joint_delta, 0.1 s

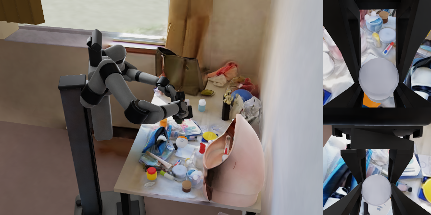R joints -56 56 -70 -110 34 13 -42, 396 -25 190, -1 71 -70, 100 2 0, 37. L joints -9 46 -30 -122 15 17 -54, 396 -19 156, 1 -89 -46, -100 -1 -1, 37. Camera 97 -1530 1287, 11 82 -56, 99 -13 0

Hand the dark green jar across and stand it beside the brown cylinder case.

R500500500500500500500490 L499499500500498501500490
